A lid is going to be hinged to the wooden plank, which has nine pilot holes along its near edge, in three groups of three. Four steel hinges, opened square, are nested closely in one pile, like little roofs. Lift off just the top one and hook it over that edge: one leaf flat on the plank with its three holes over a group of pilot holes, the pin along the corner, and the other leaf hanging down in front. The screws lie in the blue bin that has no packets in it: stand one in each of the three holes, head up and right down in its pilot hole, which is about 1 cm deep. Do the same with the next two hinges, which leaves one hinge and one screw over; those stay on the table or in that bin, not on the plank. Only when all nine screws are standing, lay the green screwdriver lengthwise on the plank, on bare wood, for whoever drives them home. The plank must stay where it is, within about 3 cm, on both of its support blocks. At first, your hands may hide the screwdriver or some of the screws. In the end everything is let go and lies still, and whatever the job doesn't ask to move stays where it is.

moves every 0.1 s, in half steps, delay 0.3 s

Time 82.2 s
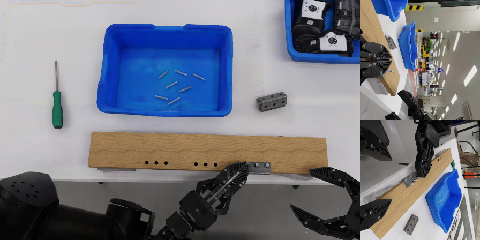C573 R554690271431557545554500584080e633586208 L529690283574499567567500426003e426638250

hold
hold
hold
L500500500500498502514
L500500500500498500511
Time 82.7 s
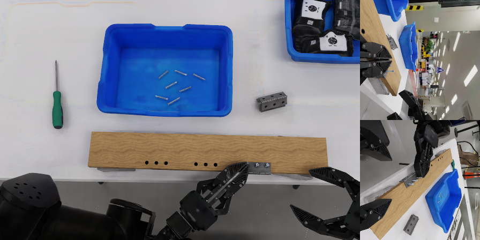C573 R554690271431557545554500584080e633586208 L529691283574499567567500426003e427639249

L500500502500500500508
hold
hold
hold
hold
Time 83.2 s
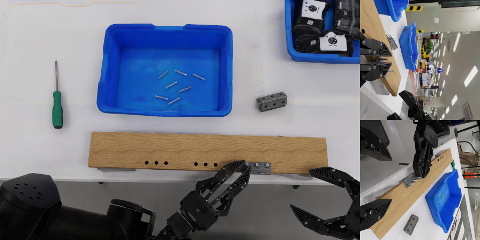C573 R554690271431557545554500584080e633586208 L529691283574500567567500426013e426639249

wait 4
L490482498487492493500
L480464496476484487500
L478460497473482484500
L478466505471480483500
L479474514470480485500
L480478516470480485500
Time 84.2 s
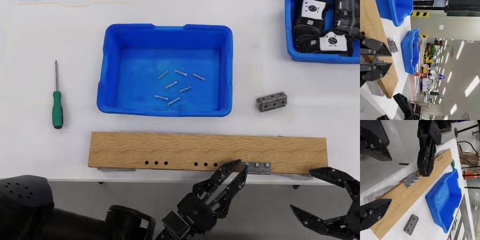C573 R554690271431557545554500584080e633586208 L526687283569504572572489432013e423637249

L479482522472478486500
L480482524472478486500e482498488
L480486524470478487500e482498488
L479490522470478487500
L480490524470478485500
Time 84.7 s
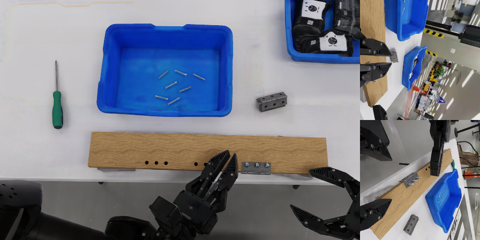C573 R554690271431557545554500584080e633586208 L520683288555517582581464453013e418636249

L480492526470478485500
L479492528472478486500
L481490533472478486500
L481492533472476488500
L480490535474476486500
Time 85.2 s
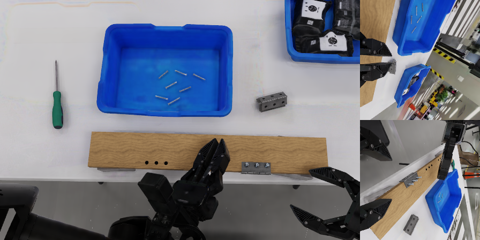C573 R554690271431557545554500584080e633586208 L514682294540535585582446483013e415635248

L483492533474476486500e496498499
L480494535472476488500e496498499
L479496532472476488500
L479496532474476486500
L480496535474476486500
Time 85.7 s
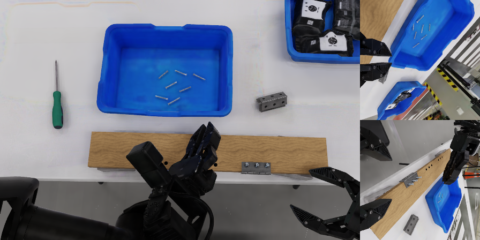C573 R554690271431557545554500584080e633586208 L509681303527553580576437516013e415634250

L480494536474476486500
L482492537474474486500
L482494535474474486500
L484496537476474487500
L480498536476474489500
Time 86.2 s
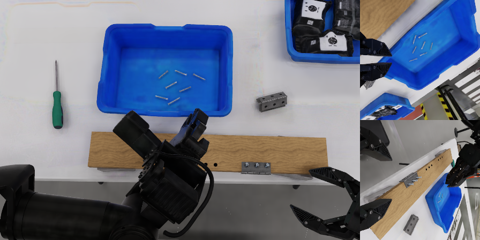C573 R554690271431557545554500584080e633586208 L502683310517571568563439548013e415632252

L480500536476474487500
L478500536476474487500
L478502536476472487500
L478502536476472487500
L478506534476472487500
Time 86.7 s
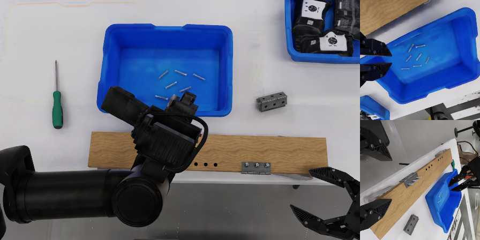C573 R554690271431557545554500584080e633586208 L497684318511584552542448574013e418631256

L476510534478470487500
L477514532478470489500
L477518530476470489500e517486526
L479520530478470489500e518482529
L478514536481468492500
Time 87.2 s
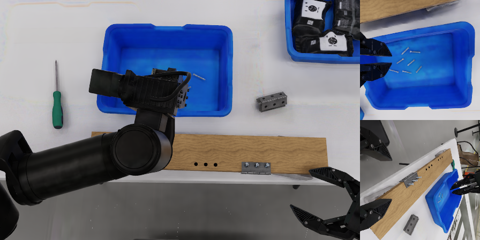C573 R554690271431557545554500584080e633586208 L491686326511593535516464592013e422630259

L481520529479468493500
L482522527479466493500
L482522525480466498500
L483524523480466500500e544476534
L491514514488480499500e523478527
